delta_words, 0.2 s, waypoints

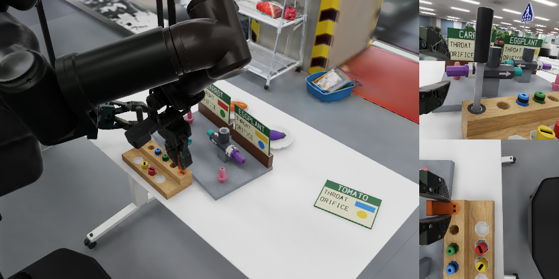R -75 807 863, 9 99 9, -67 0 74, 22. L -184 804 1080, 93 27 24, -22 95 -20, 36. Camera 890, 0 64 77, 100 -1 0

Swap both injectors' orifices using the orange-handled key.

R right 1 tipaway 0 open 17 L up 10 tipaway 4 cw 2 tipleft 2 close 3
